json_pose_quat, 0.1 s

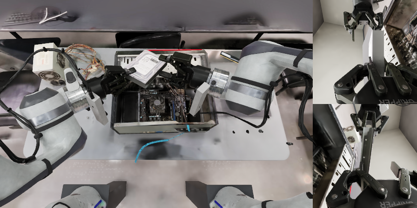R 483 0 302, 38 92 -12, 22 4 98, 71. L 461 99 282, 54 -83 -17, -25 3 -97, 26. Camera 169 20 797, 33 -1 -94, 1 -100 1
{"right": {"position": [0.483, 0.000, 0.302], "rotation": [0.070, 0.215, 0.718, 0.658], "gripper": 0.071}, "left": {"position": [0.461, 0.099, 0.282], "rotation": [0.123, -0.287, 0.708, -0.633], "gripper": 0.026}}

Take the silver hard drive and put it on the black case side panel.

{"right": {"position": [0.489, 0.013, 0.299], "rotation": [0.067, 0.228, 0.711, 0.662], "gripper": 0.070}, "left": {"position": [0.476, 0.088, 0.302], "rotation": [0.116, -0.290, 0.690, -0.653], "gripper": 0.000}}
